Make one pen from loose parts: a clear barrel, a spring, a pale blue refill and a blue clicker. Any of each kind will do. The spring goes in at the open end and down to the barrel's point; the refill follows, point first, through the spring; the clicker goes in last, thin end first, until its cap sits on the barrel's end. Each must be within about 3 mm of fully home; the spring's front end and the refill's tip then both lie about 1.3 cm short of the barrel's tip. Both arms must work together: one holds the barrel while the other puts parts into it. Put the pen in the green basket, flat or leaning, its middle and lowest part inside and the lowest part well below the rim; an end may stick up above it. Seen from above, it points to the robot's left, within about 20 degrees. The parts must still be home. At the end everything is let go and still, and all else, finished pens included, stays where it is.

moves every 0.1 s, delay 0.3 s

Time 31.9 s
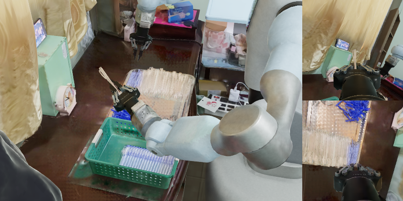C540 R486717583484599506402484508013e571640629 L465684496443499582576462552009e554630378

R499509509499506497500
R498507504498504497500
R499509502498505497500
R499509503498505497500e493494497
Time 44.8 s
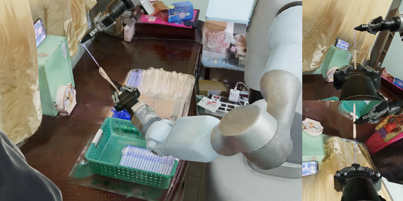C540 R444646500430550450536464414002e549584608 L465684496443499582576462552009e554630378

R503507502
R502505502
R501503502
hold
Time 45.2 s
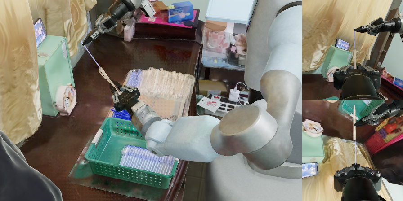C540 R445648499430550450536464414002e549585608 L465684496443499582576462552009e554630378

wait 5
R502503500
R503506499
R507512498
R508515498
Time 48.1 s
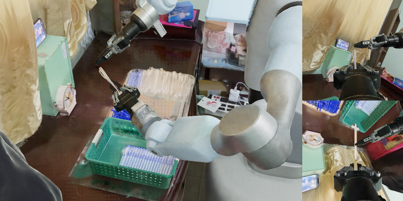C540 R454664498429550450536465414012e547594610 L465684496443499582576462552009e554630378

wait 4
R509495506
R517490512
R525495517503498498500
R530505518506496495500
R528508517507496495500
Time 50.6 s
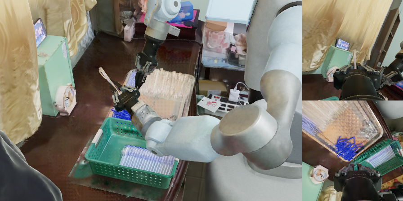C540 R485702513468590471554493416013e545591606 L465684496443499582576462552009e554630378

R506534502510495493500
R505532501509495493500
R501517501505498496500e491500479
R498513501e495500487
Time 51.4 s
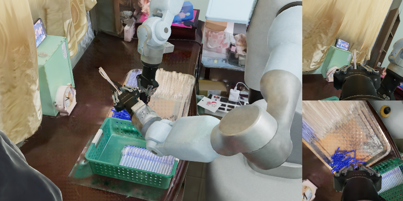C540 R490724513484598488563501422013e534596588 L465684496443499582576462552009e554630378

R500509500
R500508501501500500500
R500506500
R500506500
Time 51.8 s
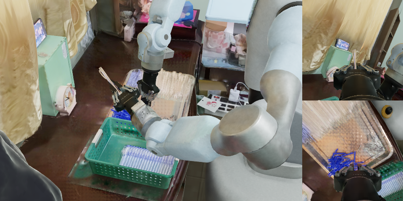C540 R491730513485598489563501423013e533599586 L465684496443499582576462552009e554630378

R500507500501499500500
R500506500
R500502500
hold
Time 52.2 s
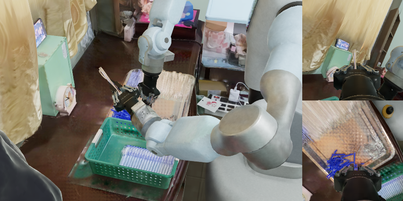C540 R492732513485598490564501423013e532601585 L465684496443499582576462552009e554630378

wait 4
R498503501500501500500
R498505502500503500500
R499506502500503499500
R501507500
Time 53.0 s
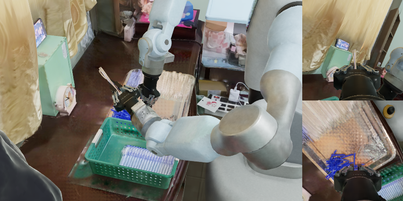C540 R492733513485598490564502423013e532602585 L465684496443499582576462552009e554630378

R500507499
R502505499
R501505499
R500506499
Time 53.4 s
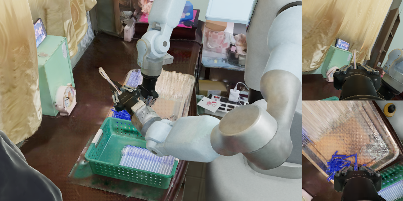C540 R491736514485599491562502421013e532604584 L465684496443499582576462552009e554630378

R501506499e500509503
R501505499e500509503
R501504499
R499504500
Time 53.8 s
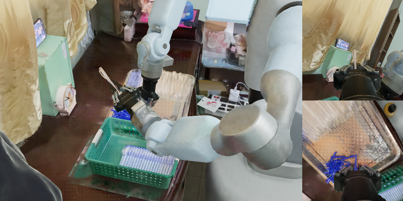C540 R491738514486599491562502421013e531605584 L465684496443499582576462552009e554630378

R499504500
R500504500
R500504499
R500504499
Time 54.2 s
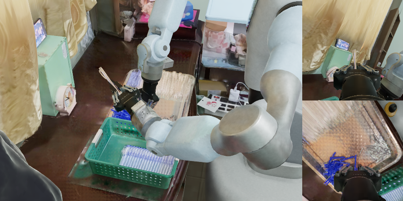C540 R491739514486599491562501421013e531607585 L465684496443499582576462552009e554630378

R500500500
R500500500
hold
hold
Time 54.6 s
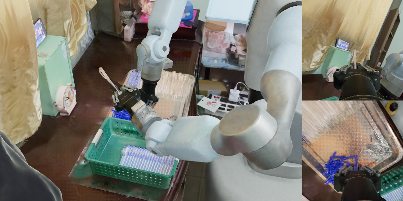C540 R491740513485598491562502421013e531608584 L465684496443499582576462552009e554630378

R500501500500500500486
R500501500500500500486
R501500500500500500493
hold
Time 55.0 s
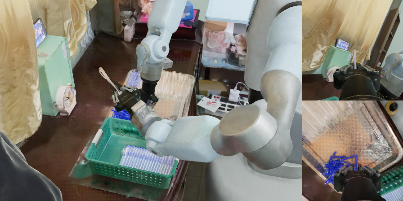C540 R490740514486598490562501421010e531608584 L465684496443499582576462552009e554630378

hold
hold
R500495500
R500490500
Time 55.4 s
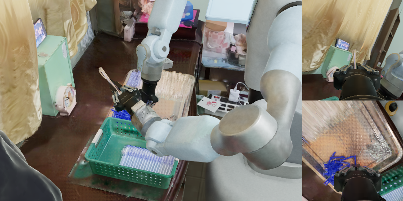C540 R491740513486598490562501421003e531608584 L465684496443499582576462552009e554630378

R499477500
R499466499
R499475498
R500491498
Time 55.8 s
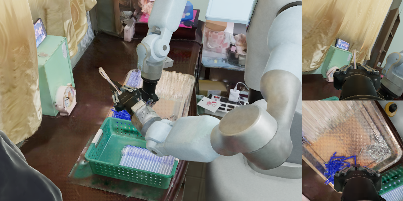C540 R491738514486599491562502421003e531606585 L465684496443499582576462552009e554630378

R502500499
hold
hold
hold
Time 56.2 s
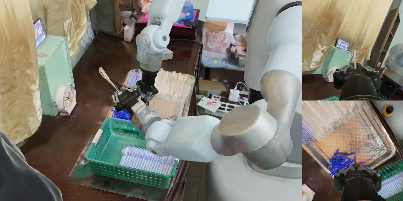C540 R490730513485598491562502421003e533601586 L465684496443499582576462552009e554630378

hold
R501488501
R501476503
R497462504497504507498
R497456505494509513498
R503455505493510514498
R504455503493509514498
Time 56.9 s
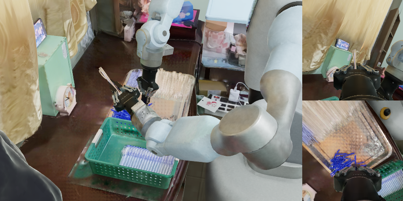C540 R490724515484598490560502420003e534597589 L465684496443499582576462552009e554630378

R501455501493509514498
R498455500493510514498e518496525
R494456497493510514498e513502520
R491458494493510514498
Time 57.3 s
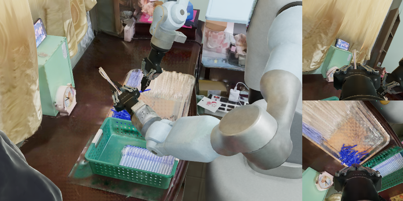C540 R489706518462591485546505411003e542589601 L465684496443499582576462552009e554630378

R487460491493509514498
R482459490493509514498
R477461489493510515498
R476463486494510515498e489509489
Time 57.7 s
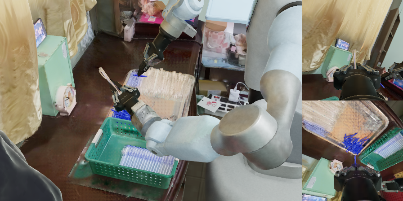C540 R485688518442580484530503405003e547587608 L465684496443499582576462552009e554630378

R475468484494510514498e485512484
R473471482492510514498
R471471483493511514498
R471471483493511514498
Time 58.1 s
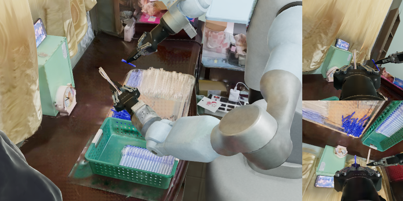C540 R476672514424564488514499401003e545588604 L465684496443499582576462552009e554630378

R468471481494509513498
R466472482495508511498
R473483485497505507498e489513481
R484497489e492516491
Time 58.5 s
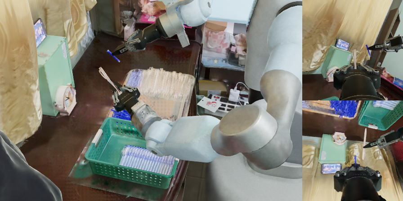C540 R465660508411546495500490401002e538591594 L465684496443499582576462552009e554630378

R491506493
R492502493
R493501493
R494501494
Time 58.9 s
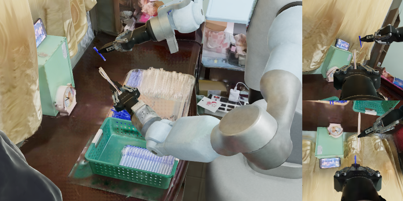C540 R456656503408539499495486401002e534594587 L465684496443499582576462552009e554630378

R495501494
R495501494e497509498
R495501494e497511498
R497501496
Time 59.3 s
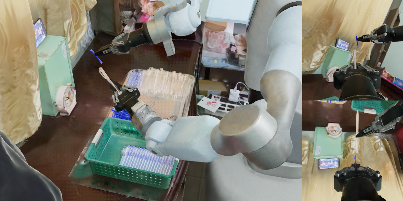C540 R453657501408539500495486401002e533596585 L465684496443499582576462552009e554630378

R499499498
R500499498
R500499498
R500499498
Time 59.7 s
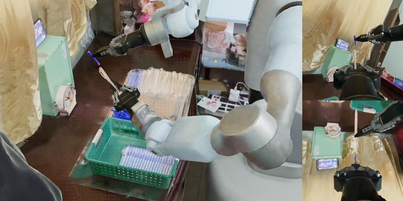C540 R452657500408539499495486401002e532598584 L465684496443499582576462552009e554630378

R500499498
hold
hold
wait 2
R500500500500500502498
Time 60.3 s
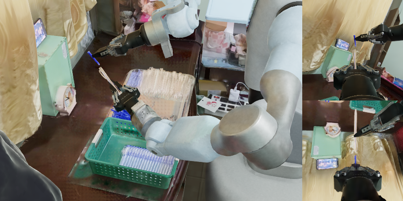C540 R452657499408539499495486401002e532599584 L465684496443499582576462552009e554630378

R500500501500500505498
R500503501500501505498
R501503501501501505498
R502503500501500503498e498516502
R502504501e499519506
R502505501
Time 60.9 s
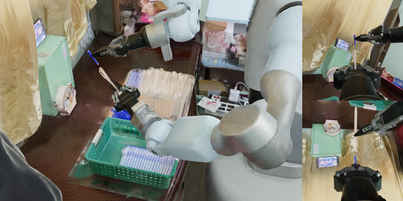C540 R451657500406534500495486401002e532599583 L465684496443499582576462552009e554630378

hold
hold
hold
hold
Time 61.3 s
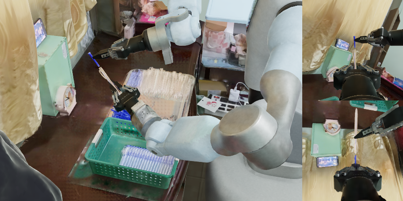C540 R452658499405532500495487401002e531604583 L465684496443499582576462552009e554630378

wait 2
R500500501499500501498
R501501501499500502498
R501502501
R501502500e500512503
R501501499e500515503
R502504500
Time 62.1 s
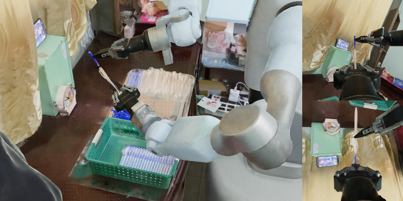C540 R452658500405530500496486401002e531605584 L465684496443499582576462552009e554630378

R502503499
R502502500
R503504499
R504505499e500513501
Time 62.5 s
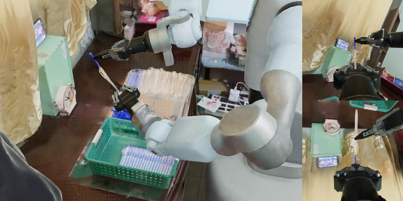C540 R453659500405530500496486401002e531609585 L465684496443499582576462552009e554630378

R503505499e500514502
R503505499
R503504500
R502503500
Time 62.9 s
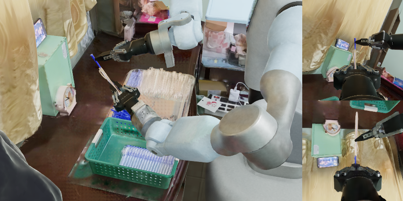C540 R454660500404530500496486401002e531611585 L465684496443499582576462552009e554630378

R503505499
R503505499e500512500
R503505499e500513501
R503505499
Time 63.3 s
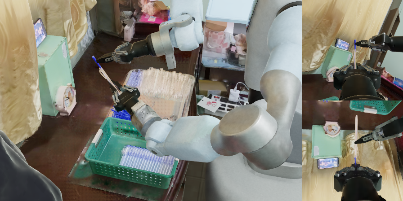C540 R455662500404530500496485401002e531613585 L465684496443499582576462552009e554630378

R503504499
R502503499
R502503499
Re500507500
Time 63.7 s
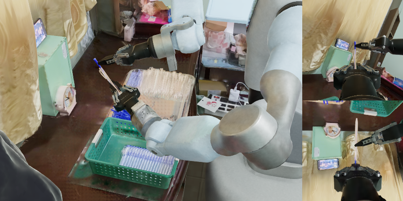C540 R456664499405530500496486401002e531616586 L465684496443499582576462552009e554630378

Re500506500
hold
hold
hold
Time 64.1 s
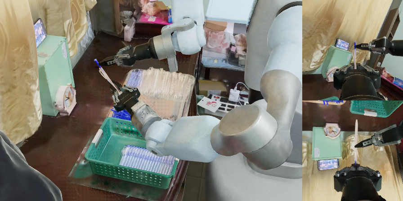C540 R456665499405530500496486401002e531618586 L465684496443499582576462552009e554630378

R499499500500500500516
R499499500500500500516
R500499500500500500512
hold
hold
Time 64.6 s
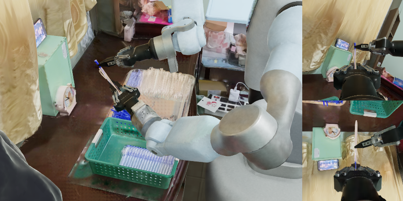C540 R456665499405530500496485401008e531618586 L465684496443499582576462552009e554630378

hold
hold
R506494502
R512489503
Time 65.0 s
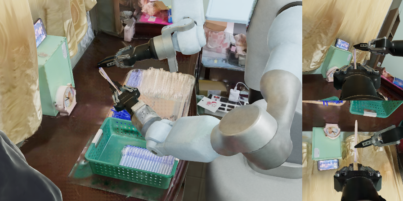C540 R456665499405530500496485401016e532618586 L465684496443499582576462552009e554630378

R521481508
R528477513
R529476518
R528478520
R520484518e508454508
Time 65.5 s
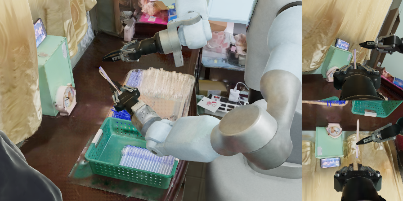C540 R462659502405530501495486401016e533614589 L465684496443499582576462552009e554630378

R512487511e506469504
R508494508
R507496506
R506498506
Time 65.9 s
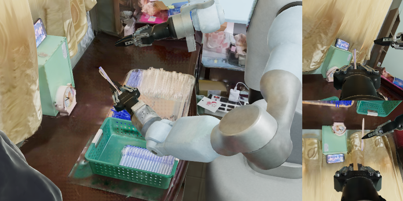C540 R471651510405530500495485401016e536602595 L465684496443499582576462552009e554630378

R505498505
R504498505e503489500
R504498505e503489500
R504497505
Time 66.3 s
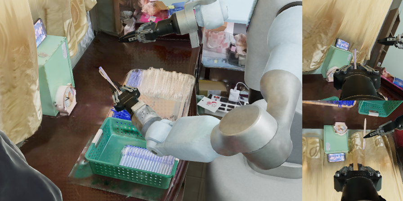C540 R474650512405530500496485401016e538598597 L465684496443499582576462552009e554630378

R503499503
hold
hold
hold
